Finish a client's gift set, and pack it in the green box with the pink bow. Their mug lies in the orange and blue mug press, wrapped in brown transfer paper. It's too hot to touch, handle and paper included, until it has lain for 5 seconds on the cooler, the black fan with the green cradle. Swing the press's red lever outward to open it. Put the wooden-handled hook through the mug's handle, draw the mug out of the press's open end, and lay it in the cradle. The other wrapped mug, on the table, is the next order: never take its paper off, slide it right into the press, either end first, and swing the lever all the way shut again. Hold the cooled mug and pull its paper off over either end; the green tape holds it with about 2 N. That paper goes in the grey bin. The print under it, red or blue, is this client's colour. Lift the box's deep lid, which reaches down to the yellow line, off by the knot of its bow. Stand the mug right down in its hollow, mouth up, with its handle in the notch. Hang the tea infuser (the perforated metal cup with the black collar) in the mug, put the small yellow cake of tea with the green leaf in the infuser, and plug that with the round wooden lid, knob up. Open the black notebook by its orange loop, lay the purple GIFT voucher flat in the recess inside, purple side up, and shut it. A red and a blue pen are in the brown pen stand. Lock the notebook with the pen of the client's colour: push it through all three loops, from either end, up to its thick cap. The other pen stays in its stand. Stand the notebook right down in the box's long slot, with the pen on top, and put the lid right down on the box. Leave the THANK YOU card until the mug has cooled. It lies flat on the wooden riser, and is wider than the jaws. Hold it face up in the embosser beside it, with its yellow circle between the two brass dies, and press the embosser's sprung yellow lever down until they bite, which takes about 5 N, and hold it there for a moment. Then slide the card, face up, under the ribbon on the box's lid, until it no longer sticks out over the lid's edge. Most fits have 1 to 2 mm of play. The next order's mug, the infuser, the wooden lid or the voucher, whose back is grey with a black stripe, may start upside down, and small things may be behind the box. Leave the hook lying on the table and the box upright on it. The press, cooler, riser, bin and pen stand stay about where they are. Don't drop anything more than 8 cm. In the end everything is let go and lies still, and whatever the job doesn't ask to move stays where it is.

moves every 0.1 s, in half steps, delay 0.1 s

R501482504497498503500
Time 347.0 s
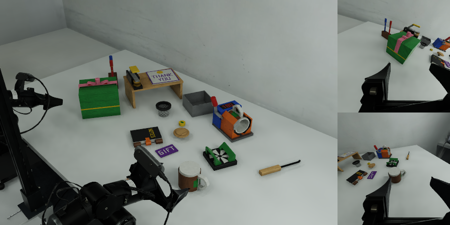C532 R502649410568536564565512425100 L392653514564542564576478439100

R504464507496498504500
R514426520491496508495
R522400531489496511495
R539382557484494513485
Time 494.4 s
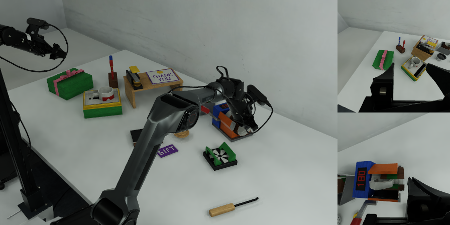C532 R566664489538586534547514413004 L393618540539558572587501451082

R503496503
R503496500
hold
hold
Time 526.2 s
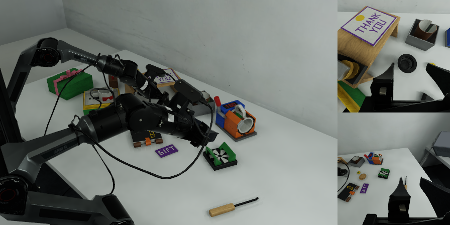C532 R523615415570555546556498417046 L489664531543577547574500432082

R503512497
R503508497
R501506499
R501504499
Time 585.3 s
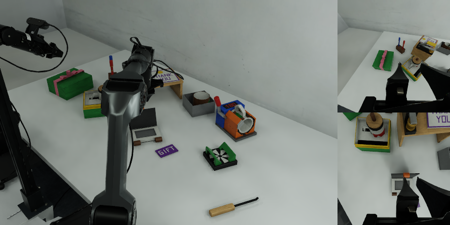C532 R473650509492593537596498527032 L393618539539557572587502451049

R564568429479482490528
R575582413476478490520
R576582400475474491530
R573578395475472491522
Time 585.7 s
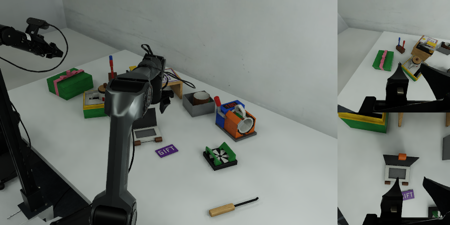C532 R484659497494596526593496536067 L393618539539557572587502451049

R559566400479474496518
R545556409483476497509
R528546434487482498505
R515538455492488500500
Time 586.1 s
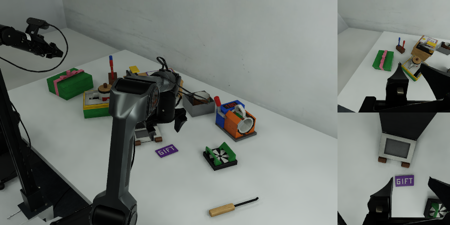C532 R493669481494599515587499548090 L393618539539557572587502451049

R506526475494494500500
R503516486
R500508492
R500508492
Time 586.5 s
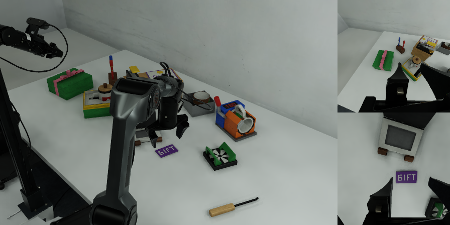C532 R494672478493599513586499551091 L393618539539557572587502451049

R500508492
R499508490
R499506493
R500504494
R500502497
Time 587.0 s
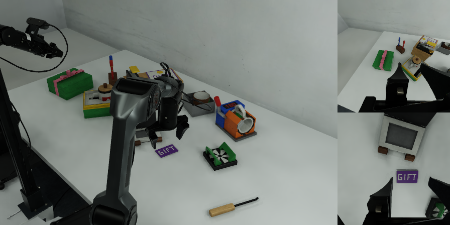C532 R494673478493599512586500552091 L393618539539557572587502451049

hold
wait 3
R499514499
R499526499
R499538501
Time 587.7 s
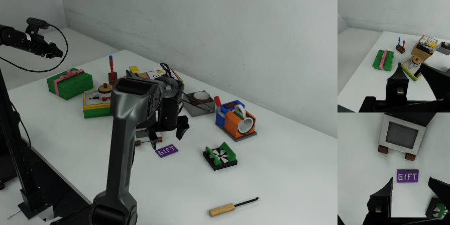C532 R495673477493599511586500552091 L393618539539557572587502451049

R500546506
R499544507
R497540508
R496526507
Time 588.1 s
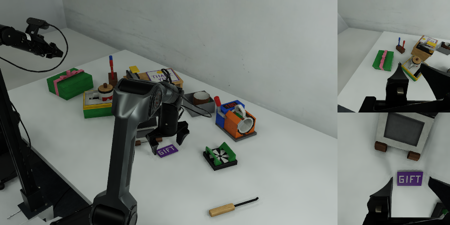C532 R495679477494599511585500552091 L393618539539557572587502451049

R496516507
R496510504
R496508504
R496506504
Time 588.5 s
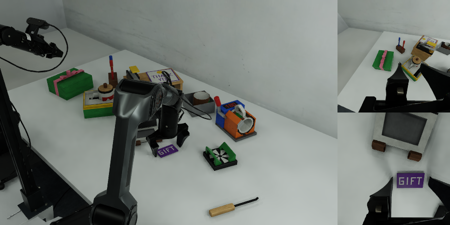C532 R495681477494599511585499552091 L393618539539557572587502451049

R494506503
R496506504500500503495
R497504503500500503495
R499502501499500501492
R500500503500500500492
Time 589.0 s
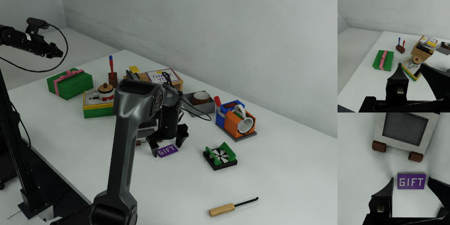C532 R494681477493599511586500552086 L393618539539557572587502451049

R501500501500500500492
R501500501500500500492
R500500500500500500492
R500500500500500500492
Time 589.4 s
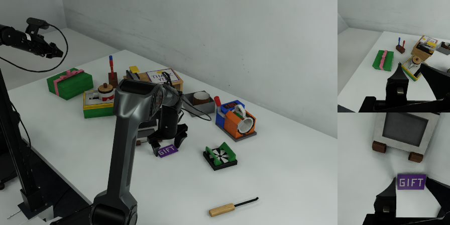C532 R494681478493599511586500552075 L393618539539557572587502451049

R500500500500500500492
R500500500500500500492
R500500500500500500492
R500500500500500500495
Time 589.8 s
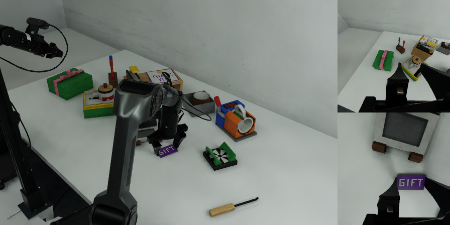C532 R494681478493599511586500552069 L393618539539557572587502451049

R500500500500500500495
R500500500500500500506
hold
hold
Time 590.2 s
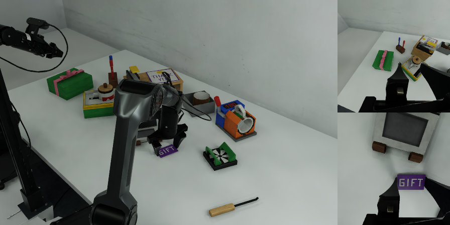C532 R494681478493599511586500552069 L393618539539557572587502451049

hold
R500484500
R500468500
R500452500
R499438499
R493440510501504499500
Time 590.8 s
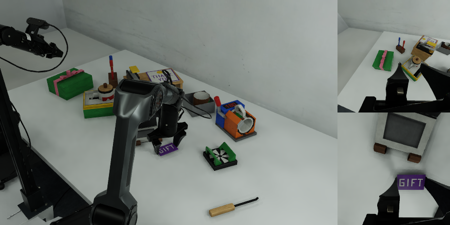C532 R494679478492599511585501552069 L393618539539557572587502451049

R486450520501508499500
R470466541501514499500
R455478557500520500500
R438486571499526501500
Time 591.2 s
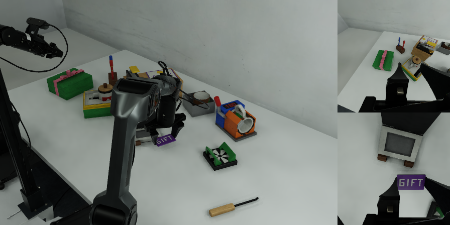C532 R491672483493599513588500548069 L393618539539557572587502451049

R426492576499532501500
R427490566499530501500
R436488554500528500500
R457492533499520499500
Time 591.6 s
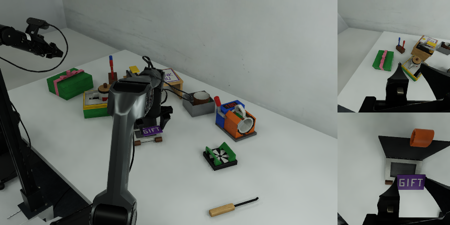C532 R480672496494599513594501534069 L393618539539557572587502451049

R473498518499514499500
R489498506499508499500
R497496500
R501492499
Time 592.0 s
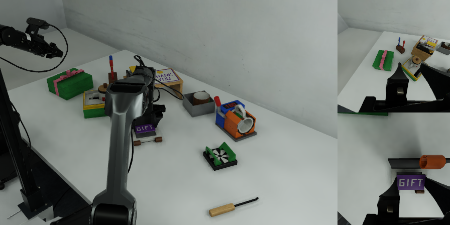C532 R475673499495599513596501527069 L393618539539557572587502451049

R503490500
R501490499
R501490499
R500492500
R500492500
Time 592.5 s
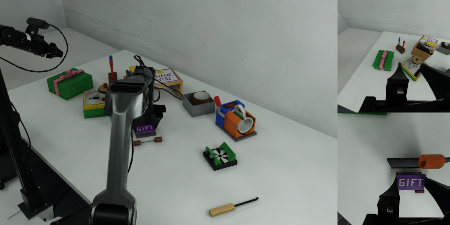C532 R475673499495599512596501527069 L393618539539557572587502451049

R499494501
R500494500
R501494501
R500496500
R501496501
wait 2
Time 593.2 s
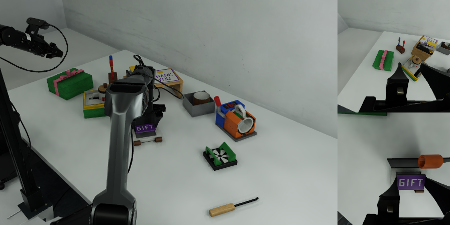C532 R475673499496599513596501527069 L393618539539557572587502451049

hold
R500508500
R500516500
R500522500
R500528497
R500528500
R500530500
R500524500
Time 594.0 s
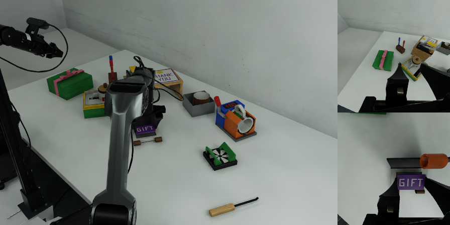C532 R475674499496599513596500526069 L393618539539557572587502451049

R500524497
R499524496
R499522496
R500522497
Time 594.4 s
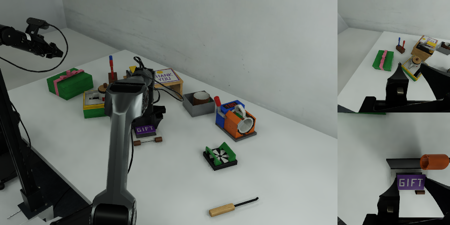C532 R475674499496599514596500526069 L393618539539557572587502451049

R500520497
R500518497
R500512497
R500504500
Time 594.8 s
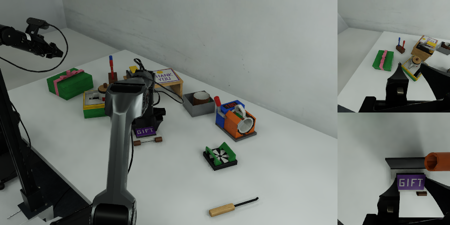C532 R475677499496599513597501526069 L393618539539557572587502451049

hold
hold
hold
R500498500500498500514
R500500500500498500509
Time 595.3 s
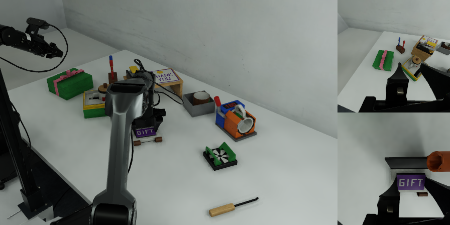C532 R475677499496599512596501526071 L393618539539557572587502451049

hold
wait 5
R500480497
R500462494
R500436494
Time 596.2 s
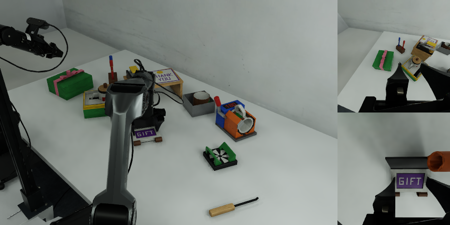C532 R475677499496599512596501527079 L393618539539557572587502451049

R500414494504500499500
R496394513514500503495
R493384530521502504495
R488396542527500507492
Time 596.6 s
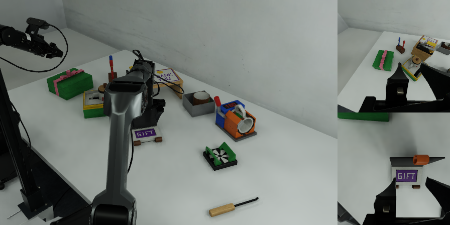C532 R475665500496599515596500528076 L393618539539557572587502451049

R483410545528500509492
R483444537523500509492
R487468530518500507492
R493480521516500504492
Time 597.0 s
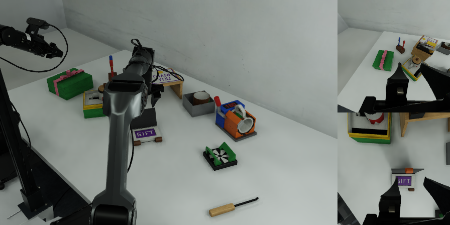C532 R473654506492596527596500528065 L393618539539557572587502451049

R494484514511500503492
R497486506507500501492
R499488501504502501492
R497488500504502501492
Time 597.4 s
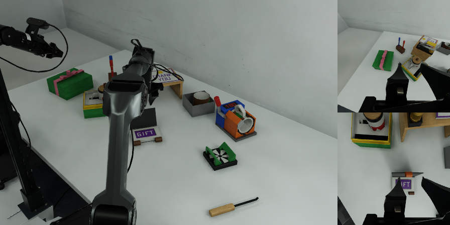C532 R472654508491595531596500528053 L393618539539557572587502451049

R497488500504502501492
R499490501503502503492
R499492501501500501492
R500496500500500500492
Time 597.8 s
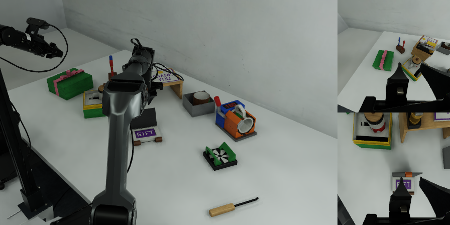C532 R472653508491594532596500528042 L393618539539557572587502451049

R501498501500500500492
R500498500500500500492
R501498501500500500494
R501498501
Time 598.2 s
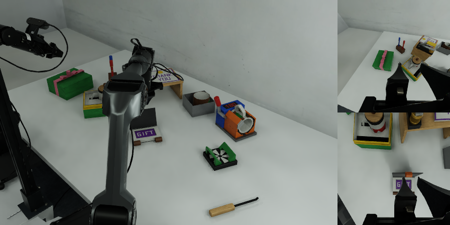C532 R472653508490594532596500528031 L393618539539557572587502451049

R500498500
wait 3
R500518506
R500536514
R498548518
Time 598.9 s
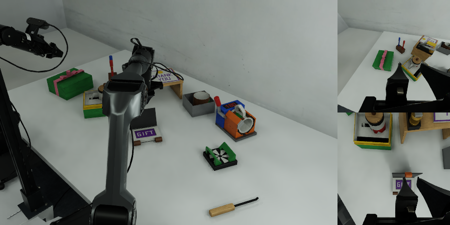C532 R472653509490594533596500528030 L393618539539557572587502451049

R498556521500502500500
R496542516
R497528508
R497520503
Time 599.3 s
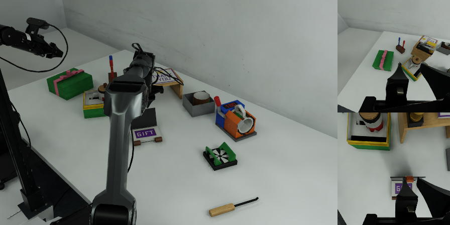C532 R472658511491594533596500527030 L393618539539557572587502451049

R499516501
R497516503
R499516501
R497514500497500500495
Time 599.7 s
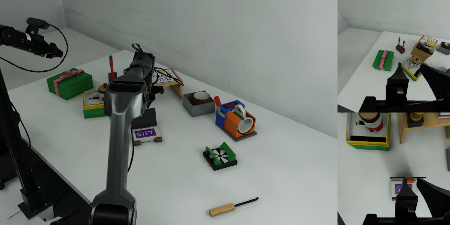C532 R472658512491594533596500527030 L393618539539557572587502451049

R497510500497500500495
R497504500500500500495
R499500501500500500495
R500498500500500500495
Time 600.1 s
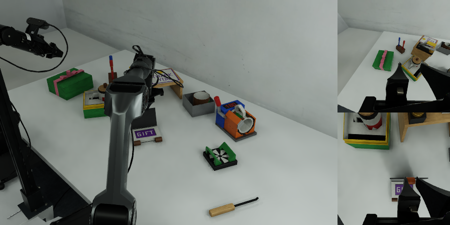C532 R472660511491594532596500527024 L393618539539557572587502451049

R500498500500500500495
R500498500500500500495
R503498500500500500495
R503498500500500500495
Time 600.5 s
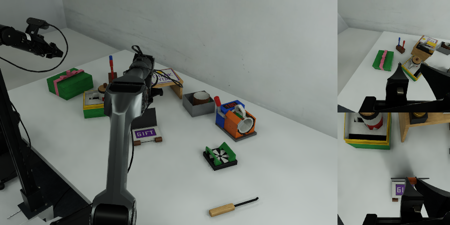C532 R472660512491594532596500527018 L393618539539557572587502451049

R503498500500500500495
R500498500500500500495
R500498500500500500509
hold
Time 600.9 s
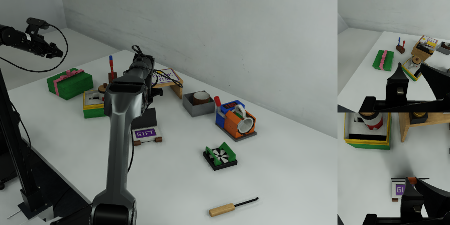C532 R472660512491594532596500527018 L393618539539557572587502451049

hold
hold
R503494489
R503490477496500499500
R507490468
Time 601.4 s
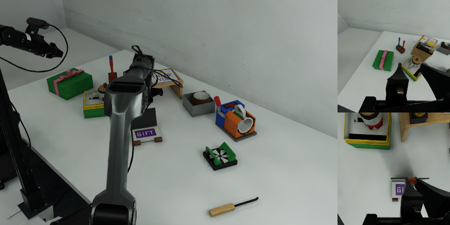C532 R472660511491594532596500527018 L393618539539557572587502451049

R509492461496500499500
R510496459496500499500
R509498463496498499500
R509500466
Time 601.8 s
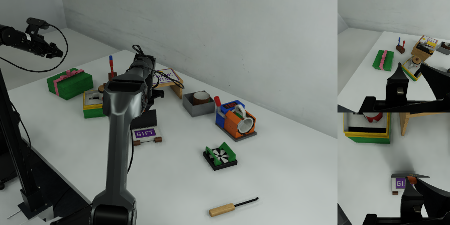C532 R473660505491595529596501527018 L393618539539557572587502451049

R509504466497500497500
R510506468
R510508468497500497500
R512514463496500499500
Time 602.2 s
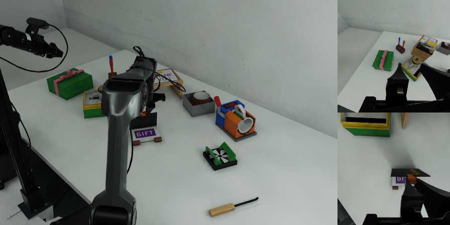C532 R474661500492596526596501527018 L393618539539557572587502451049

R513518462
R513528459494498497500
R513534459
R512544463494498497500
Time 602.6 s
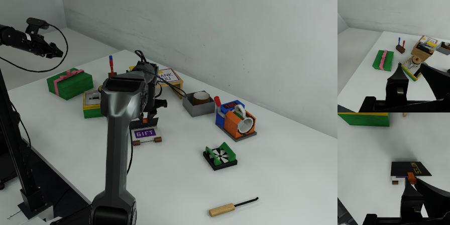C532 R476664494492597523596501527018 L393618539539557572587502451049

R513552465493498496500
R510560473493498496500
R509566477493498496500
R507566487493498496500
